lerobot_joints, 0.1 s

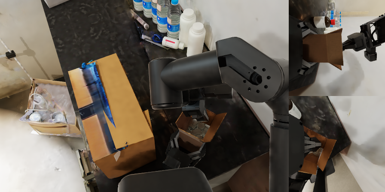R joints -128 -5 133 -98 86 -74 -30, 381 -165 172, -14 -38 -91, -97 26 4, 0. L joints -14 25 -72 -105 15 -7 34, 346 -130 104, 79 -61 5, -61 -79 0, 84. Camera 11 3 997, 50 2 -87, -8 -99 -7
{"right_j1.pos": -128.1, "right_j2.pos": -5.2, "right_j3.pos": 133.3, "right_j4.pos": -98.4, "right_j5.pos": 85.8, "right_j6.pos": -74.2, "right_j7.pos": -30.4, "right_grip.pos": 0, "left_j1.pos": -14.2, "left_j2.pos": 24.8, "left_j3.pos": -72.1, "left_j4.pos": -105.4, "left_j5.pos": 14.9, "left_j6.pos": -7.0, "left_j7.pos": 34.3, "left_grip.pos": 79}

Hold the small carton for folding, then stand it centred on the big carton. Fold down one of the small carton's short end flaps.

{"right_j1.pos": -131.8, "right_j2.pos": -5.7, "right_j3.pos": 129.9, "right_j4.pos": -103.9, "right_j5.pos": 84.3, "right_j6.pos": -74.1, "right_j7.pos": -29.8, "right_grip.pos": 0, "left_j1.pos": -14.2, "left_j2.pos": 24.8, "left_j3.pos": -72.1, "left_j4.pos": -105.4, "left_j5.pos": 14.9, "left_j6.pos": -7.0, "left_j7.pos": 34.3, "left_grip.pos": 62}
